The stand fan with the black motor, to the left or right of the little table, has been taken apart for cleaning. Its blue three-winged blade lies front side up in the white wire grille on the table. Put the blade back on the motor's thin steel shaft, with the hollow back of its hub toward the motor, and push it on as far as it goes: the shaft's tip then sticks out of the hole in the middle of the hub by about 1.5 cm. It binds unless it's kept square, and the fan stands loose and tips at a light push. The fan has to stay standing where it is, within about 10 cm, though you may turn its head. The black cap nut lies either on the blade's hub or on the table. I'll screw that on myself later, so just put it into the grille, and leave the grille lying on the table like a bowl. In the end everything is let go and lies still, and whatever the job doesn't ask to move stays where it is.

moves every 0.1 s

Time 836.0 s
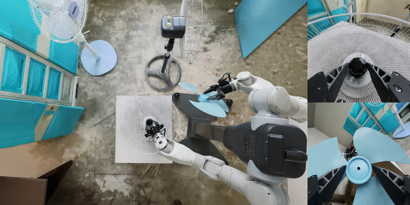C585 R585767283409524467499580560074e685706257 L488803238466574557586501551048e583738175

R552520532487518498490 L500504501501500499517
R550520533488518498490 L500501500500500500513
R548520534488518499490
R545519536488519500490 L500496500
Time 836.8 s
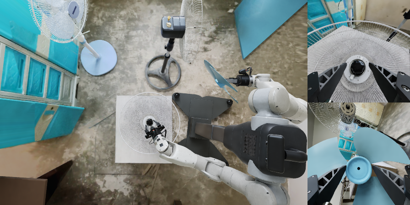C585 R618779314402518510520595524074e683709256 L490793236465572560586499551061e587740171

R521507550491519501490 L510452480508500506500
R510500555492520502490 L512462477507499505500
R502495559492520502490 L512469480507500505500
R487486557495517503490e492513502 L507484488504500503500
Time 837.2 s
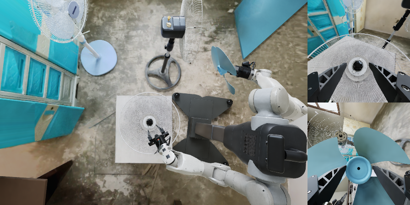C585 R621779338408519535522597506074e680714258 L494779228461563567586500551061e595743164

R477479554498514503490e491513502 L501495495
R466473548499510502490
R460469545501509502490
R466473532502506502490
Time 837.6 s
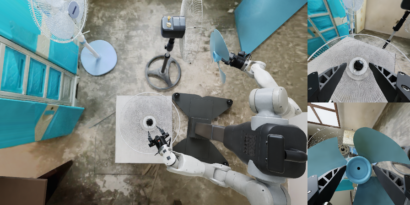C585 R610771355414519548521598500074e676719258 L494778227460563567586500551061e596743163

R474479522502504502490
R488490511
R495495503
hold
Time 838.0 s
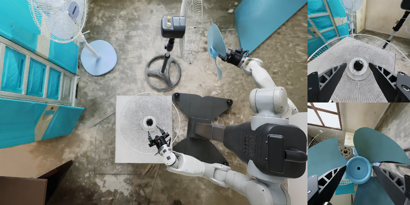C585 R603765361416516551520598501074e674722259 L494778227460563567586500551061e596743163

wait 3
R495495514500501502490
R489490527500502504490
R478483543502504508490
R472480553502505510490
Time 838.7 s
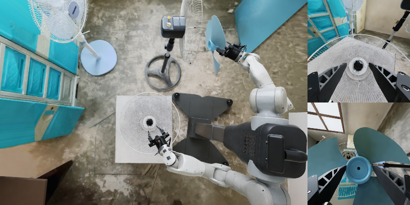C585 R597760374417509555512599502074e670726268 L495778227460563567586500551061e596743163

R464478555501505511490
R461478553501506511490
R462483539501505510490
R465488528501504508490
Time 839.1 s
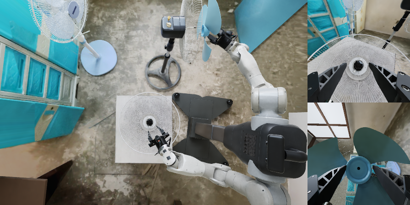C585 R583752392421496561498600503074e659733281 L494778227460563567586500551061e596743163

R474495515500502505490
R480496508500501503490
R483499503
R481500500
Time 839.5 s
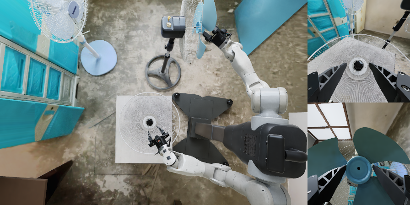C585 R575751396423494563495600503074e653736285 L494778227460563567586500551061e596743163

R481499499
R480497499
R480497499
R480498498
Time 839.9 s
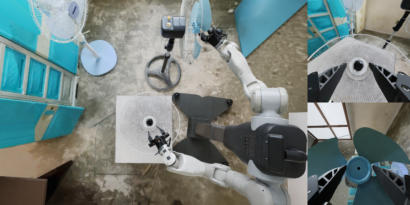C585 R568751395423494563495600503074e649737285 L494778227460563567586500551061e596743163

R481498498e487505500
R480497498e486505501
R484497499
R487498499
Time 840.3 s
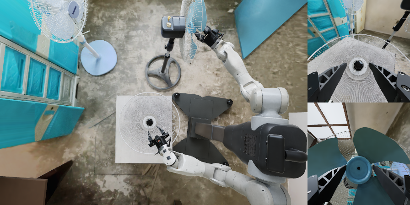C585 R562750395423494563495600503074e646739286 L494778227460563567586500551061e596743163

R492499499
R495499499
R496499499
R496498499
R496499499
R496499499
R496499499
R496499499
R496499499
R496498499
R496498499
R496499499
R496499499
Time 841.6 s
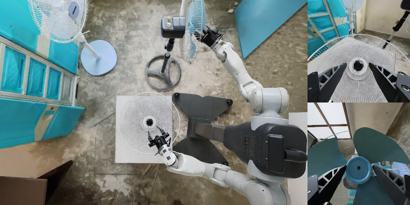C585 R562750395423494563494600503074e645739286 L494778227460563567586500551061e596743163

R496499499501499500514
R496499499501499500509
R496499499500499501507
R498500499
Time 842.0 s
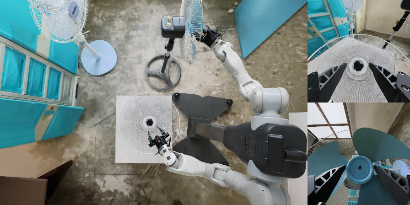C585 R561749395423493563494600504081e645739286 L494778227460563567586500551061e596743163

R499501499
hold
hold
R508502499
R515502500
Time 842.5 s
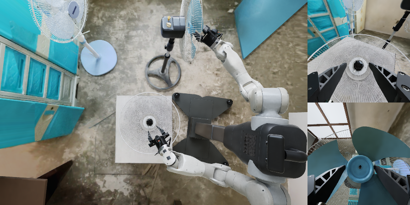C585 R561749395422492562493600504081e645739286 L494778227460563567586500551061e596743163

R532504502
R545504504
R546507504
R538505504
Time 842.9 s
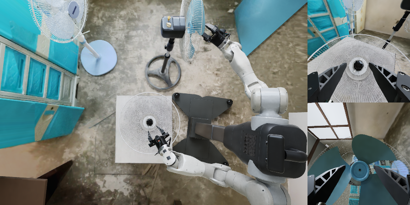C585 R574750395422492562493600504081e651736285 L494778227460563567586500551061e596743163

R522503503
R510502502
R504502501
R503501501
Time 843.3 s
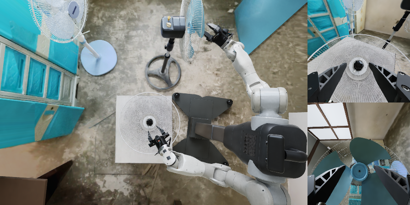C585 R579751396422492562493600504081e653735284 L494778227460563567586500551061e596743163

R503501501
R503501501
R502501500
hold
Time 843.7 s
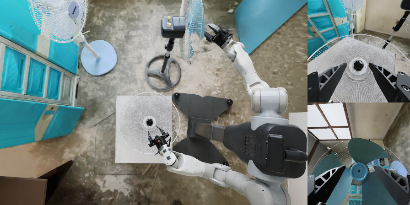C585 R579751396422493562493600503081e654735284 L494778227460563567586500551061e596743163

hold
hold
hold
hold
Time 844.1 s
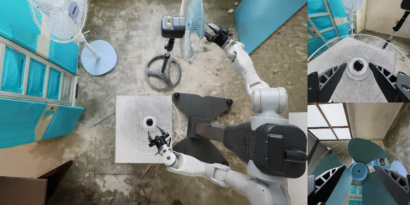C585 R579751396422493562494600503081e654735284 L494778227460563567586500551061e596743163

hold
hold
hold
hold
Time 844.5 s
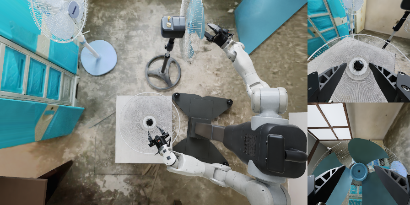C585 R579751396422493562494600504081e654735284 L494778227460563567586500551061e596743163

hold
hold
hold
hold
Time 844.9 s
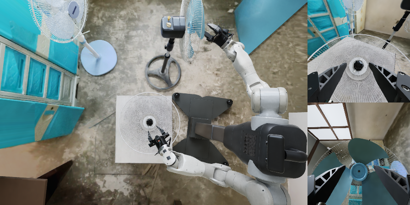C585 R579751396422493562494600504081e654735284 L494778227460563567586500551061e596743163

done
